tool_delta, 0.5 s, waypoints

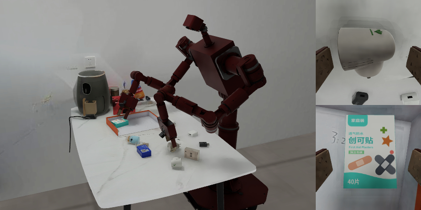R -237 773 1915, -40 87 -30, -61 -1 79, 74. L 74 790 1559, 24 96 10, -38 0 93, 74. Camera 841, 0 34 94, 100 0 0

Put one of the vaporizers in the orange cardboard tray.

R500500500 L508500528500500499501
